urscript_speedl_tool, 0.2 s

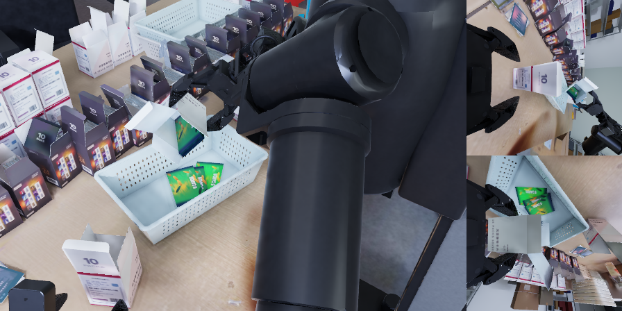R -114 589 784, -72 70 3, -70 -72 2, 85. L -240 682 402, 11 47 87, 99 0 -12, 92. Camera 770, 0 67 75, 100 0 0

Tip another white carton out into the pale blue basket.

speedl(in_tool([0.045, 0.086, 0.131, 0.23, -0.44, -1.00]), a=5) # right
rq_move(35) # right
speedl(in_tool([0.000, 0.000, 0.000, 0.00, 0.00, 0.00]), a=5) # left
rq_move(0) # left
